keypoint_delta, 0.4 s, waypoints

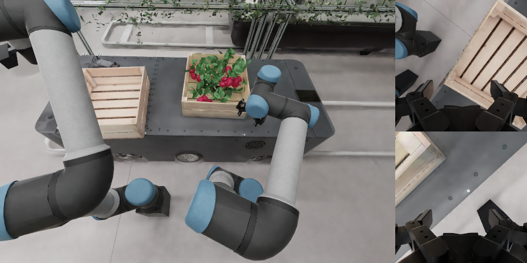R 264 690 481, -1 100 0, 72 0 -69, 85. L -452 439 451, 10 99 -3, -58 8 81, 84. Camera 832, 2 86 51, 100 -2 0

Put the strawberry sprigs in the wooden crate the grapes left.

R500500500 L584522617544489537493503500
